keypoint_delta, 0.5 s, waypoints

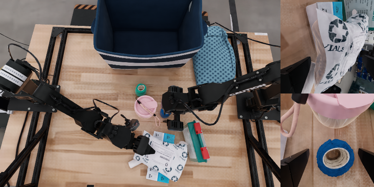R 113 762 177, -45 90 2, 7 1 100, 80. L 24 727 20, 77 55 -33, 51 -83 -21, 80. Camera 797, 0 95 32, 100 0 0

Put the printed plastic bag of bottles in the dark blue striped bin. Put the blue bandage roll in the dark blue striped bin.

R500502500500501504499501495 L500501501498504500503496498
